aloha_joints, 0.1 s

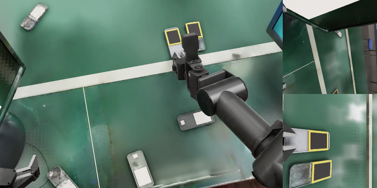R joints -42 -8 48 -34 -50 14 -16, 649 -165 26, 75 2 -66, 3 -100 0, 16. L joints 22 9 25 -151 -12 69 -50, 363 332 272, 79 -22 -57, -28 -96 -1, 107. Camera 134 69 1131, 34 -7 -94, -19 -98 0
[0.387, 0.165, 0.438, -2.641, -0.211, 1.209, -0.876, 1.00, -0.726, -0.143, 0.832, -0.600, -0.866, 0.239, -0.274, 0.15]

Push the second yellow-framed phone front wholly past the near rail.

[0.387, 0.165, 0.438, -2.641, -0.211, 1.209, -0.876, 1.00, -0.742, -0.128, 0.833, -0.562, -0.862, 0.232, -0.261, 0.14]
